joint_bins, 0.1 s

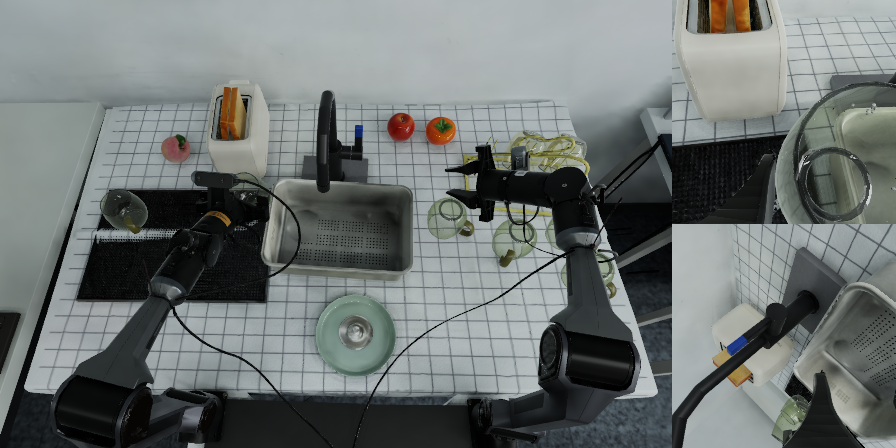R joints -10 97 -86 51 63 41, 431 -211 248, 46 63 -63, -71 -16 -69, 39. L joints -11 81 -56 1 14 -7, 416 221 207, 78 -14 -61, -12 -99 7, 89. Camera 9 -1 937, 42 3 -91, 3 -100 -2

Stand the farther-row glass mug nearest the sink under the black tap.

132 131 125 132 126 136 98 121 128 130 140 126 115 122
